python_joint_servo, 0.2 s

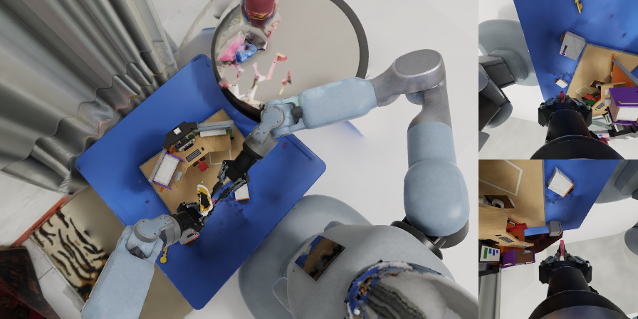R joints -7 39 -56 100 -124 2 38, 355 57 208, -5 93 -37, -98 2 18, 19. L joints -57 -55 129 -105 102 6 -31, 348 78 176, -15 -59 -79, 98 -2 -17, 14. Camera 267 52 1304, 10 -11 -99, -73 -69 0
right.servo_j([-0.124, 0.675, -0.984, 1.742, -2.170, 0.032, 0.657])
right.gripper.move(0.019)
left.servo_j([-0.993, -0.965, 2.254, -1.829, 1.786, 0.101, -0.538])
left.gripper.move(0.014)

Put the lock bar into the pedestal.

right.servo_j([-0.124, 0.683, -0.985, 1.742, -2.171, 0.048, 0.649])
right.gripper.move(0.000)
left.gripper.move(0.000)
